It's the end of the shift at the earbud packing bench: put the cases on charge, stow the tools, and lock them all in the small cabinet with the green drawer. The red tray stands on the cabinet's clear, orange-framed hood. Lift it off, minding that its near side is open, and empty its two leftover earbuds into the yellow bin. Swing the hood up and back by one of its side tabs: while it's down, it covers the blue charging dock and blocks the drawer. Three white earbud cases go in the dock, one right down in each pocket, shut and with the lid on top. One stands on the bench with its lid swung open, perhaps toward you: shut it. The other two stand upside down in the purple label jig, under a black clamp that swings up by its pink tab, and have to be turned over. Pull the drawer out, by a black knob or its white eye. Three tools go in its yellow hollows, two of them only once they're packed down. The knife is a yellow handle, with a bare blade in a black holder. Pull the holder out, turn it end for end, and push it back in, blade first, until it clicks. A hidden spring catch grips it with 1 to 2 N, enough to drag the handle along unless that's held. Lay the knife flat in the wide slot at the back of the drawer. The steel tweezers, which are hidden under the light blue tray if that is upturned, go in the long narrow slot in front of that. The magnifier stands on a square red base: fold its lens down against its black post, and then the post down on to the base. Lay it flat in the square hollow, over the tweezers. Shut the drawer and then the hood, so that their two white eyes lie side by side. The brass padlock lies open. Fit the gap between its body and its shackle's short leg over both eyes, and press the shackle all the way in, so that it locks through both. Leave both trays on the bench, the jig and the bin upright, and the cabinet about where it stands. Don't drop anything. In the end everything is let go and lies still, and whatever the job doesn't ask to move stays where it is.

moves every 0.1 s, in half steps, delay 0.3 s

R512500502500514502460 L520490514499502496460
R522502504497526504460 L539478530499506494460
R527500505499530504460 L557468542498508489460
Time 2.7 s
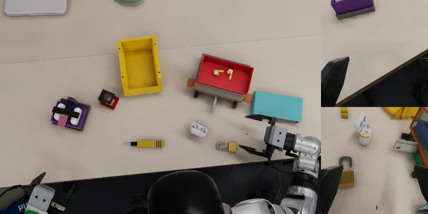C574 R560718297411533530526483595082e584694241 L430720264527555579590515458082e451686196

R525494509502528502467e511484474 L564464547498508487473
R525494509502526502480e511482476 L569466546499508485485
R511494506501516504493 L545478529498506489495
R511494508501516506500 L545478531498506489500
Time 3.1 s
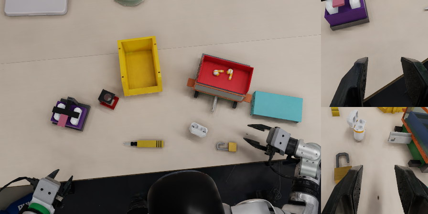C574 R565720298416534543541485590024e584693237 L437715270532555577589511455028e450685197

R517496505499520504500 L552474536498506487500
R524498503499524504500 L567466545499508485500
R517494505501518504500 L548478527498506489500
R519494508501518504500 L546480525496506489500
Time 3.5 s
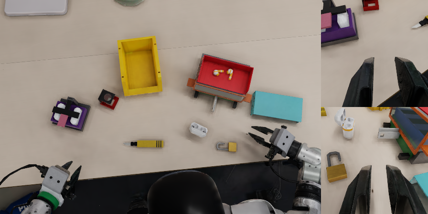C574 R567720298421534551550486586017e585691234 L446711276538554575587506451023e447684199

R523496506501522504500 L553476533496506489500
R529498506499526504500 L565468543496508487500
R522496504502518502500 L546482525496504491500
R522494504502518502500 L546486523494504491500
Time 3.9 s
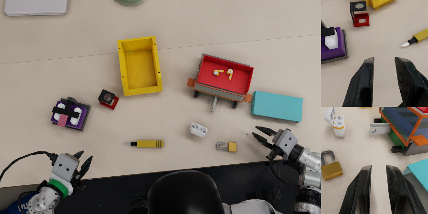C574 R570720299427533560560488579017e585691232 L454706282544552573585501448023e444685205

R526496505502520502500 L554482529496506491500
R532496504499526504500 L568472539496508489500
R522496504499518504500 L547488521494506491500
R522496502499518504500 L547492519493504493500
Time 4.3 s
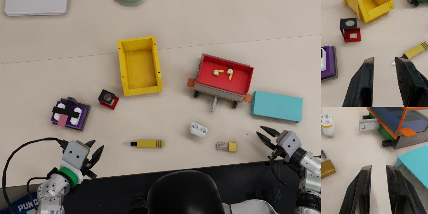C574 R574721299434533568568489572017e584691229 L463701289549550572584497445023e440686213

R528496503500522502500 L554488525493504493500
R534498502500526502500 L571478534495506493500
R536498503499526504500 L576484529491504494500
R536498503499526504500 L574492526491502494500
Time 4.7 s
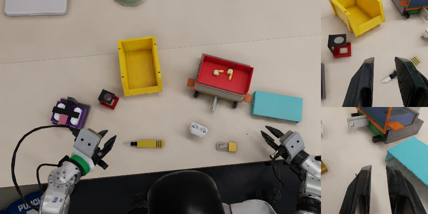C574 R578721300442533574576490564017e584691227 L472697295552548570582493444023e439687224

R538498503499528504500 L577496523489504496500e512492578
R536498503500528502500 L576498527490502498500e514484574
R536498503500528502500 L578496529492498500500
R536498501499526504500 L579498532494496501500
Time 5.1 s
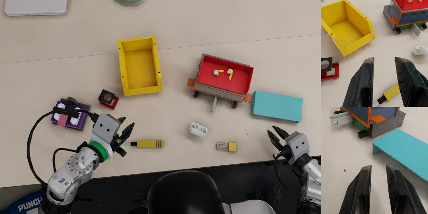C574 R584722300453533582585492552017e583691225 L484693301555547569581490442023e440688240

R526498501502518502500 L553502518494498501500
R526498501500518502500 L549504522494498501500
R529500499500522502500 L555498531496496501500
R535500501499526504500 L574492541498496502500
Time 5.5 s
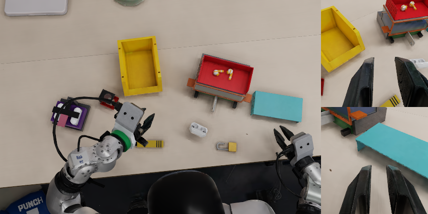C574 R589722301464533587591494540017e582691223 L497691306554550568582489443023e445686252

R525500499500518502500 L546498527497496504500
R525500499500518502500 L543504529497494506500
R527502499500522502500 L552498538499494504500
R533502500500526502500 L570492548499494504500
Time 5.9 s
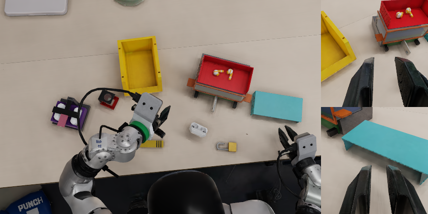C574 R593723301474534590596495529017e581691222 L507691311552551568583489445023e452685262

R523500498500518502500 L540498538501494506500
R523500498500518502500 L537502540501492506500
R527502499500522502500 L546502546500488508500
R531504498498526502500 L565498555500488508500
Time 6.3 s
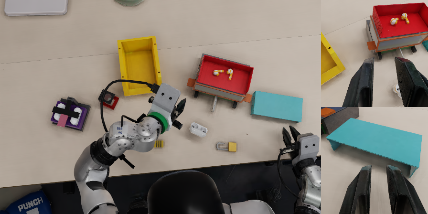C574 R597724302484535593598496518017e581692222 L517692317550554568584488447023e461684268

R523500498500518502500 L535500541502490509500
R521502498500518502500 L523512539500486510500e550490514
R523502498500520502500 L523514539500484510500e553490510
R523504498500520502500 L529514540500484512500
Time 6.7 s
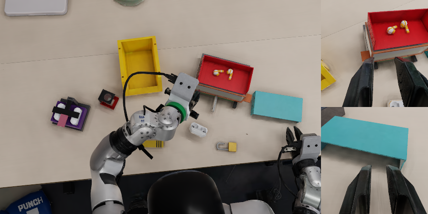C574 R600725302495536593600497506017e580693221 L525694324544557569587490452023e470681273

R518502499500516502500 L519508540502484511500
R515500499500512500500 L511504527502490509500
R515500499500512500500 L506502520503492507500
R515500499500512502500 L503502517504492509500
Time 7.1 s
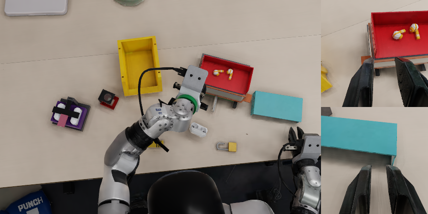C574 R603726302504537593600498496017e579693221 L529698329534562571592493461023e478680274

R515500499502512502500 L505500515504492509500
R513500498502512500500 L506498513505494507500
R513500498500512500500 L506496513505494507500
R513500498500512500500 L503496515505494507500
